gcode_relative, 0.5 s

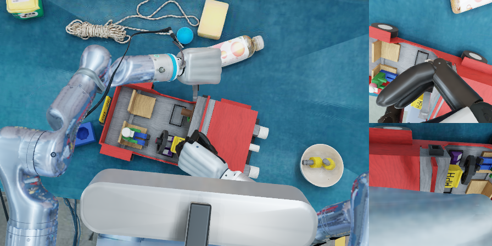R 336 -14 182, 32 6 -95, 7 99 9, 26, tips -31 99 110, -51 119 133, -53 87 95, -55 85 65, -70 83 53. L 502 9 195, -10 11 -99, 13 -98 -13, 16, tips 19 102 111, 43 111 135, 38 76 82, 48 74 63, 62 70 51. Camera 222 6 1112, 17 2 -99, 12 -99 0

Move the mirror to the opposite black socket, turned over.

T1 G91 G1 X-1.0 Y-0.7 Z8.9 A3.9 B-10.6 C4.7 S32.1
T2 G91 G1 X-57.2 Y21.0 Z-3.8 A-3.9 B12.2 C-1.5 S0.0
